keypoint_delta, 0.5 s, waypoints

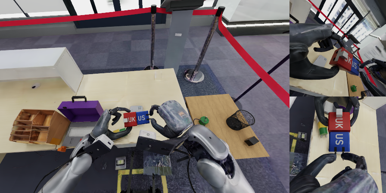R 11 359 160, -55 76 34, -11 -48 87, 9, tips 71 117 115, 59 130 126, 38 110 68, 21 117 74, -1 120 70. L -73 372 160, 95 22 23, 10 47 -88, 48, tips 54 -89 137, 45 -156 139, 17 -116 74, -1 -125 83, -22 -128 77. Camera 638, -3 82 58, 100 3 0

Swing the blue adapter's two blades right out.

R503510507500498503501503495t500500500i500500500 L500500500499494511501506489t500500500i500500500m500500500
